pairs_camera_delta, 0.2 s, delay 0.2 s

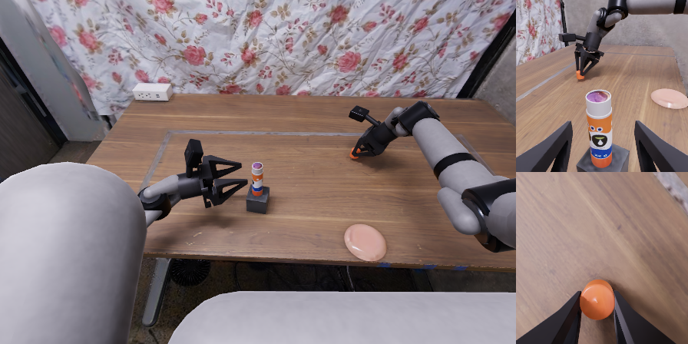R 310 -65 794, -39 39 83, 63 -55 55, 26. L -42 5 582, 95 -20 22, 30 70 -65, 51. Base. Camera 561, 0 -69 -72

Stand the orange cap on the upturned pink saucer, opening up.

R: position x=-19 y=-16 z=-55 rotation rx=-1.0 ry=-11.6 rz=+10.7 grip=-26 | L: position x=+30 y=-24 z=-59 rotation rx=+11.6 ry=+2.6 rz=+8.4 grip=+2 | base forward=+0 left=+0 turn_left=+0.1
